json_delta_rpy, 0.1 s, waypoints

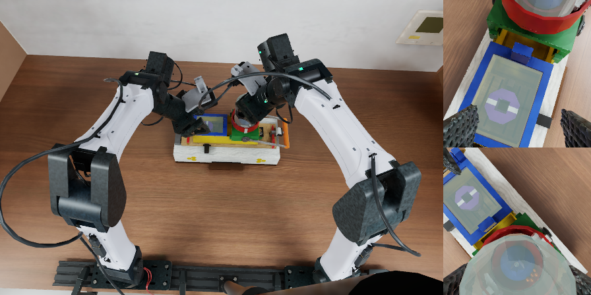R 402 -35 225, 33 36 -87, 76 -65 1, 63. L 383 82 171, 14 -64 -76, -94 -32 10, 60. Camera -32 33 836, 45 0 -89, 3 -100 2

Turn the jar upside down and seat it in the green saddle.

{"right": {"position": {"x": 0.1, "y": -4.0, "z": -8.0}, "rotation": {"roll": -0.1, "pitch": 0.1, "yaw": -0.4}, "grip": 0.25}, "left": {"position": {"x": 0.4, "y": 0.5, "z": -0.5}}}
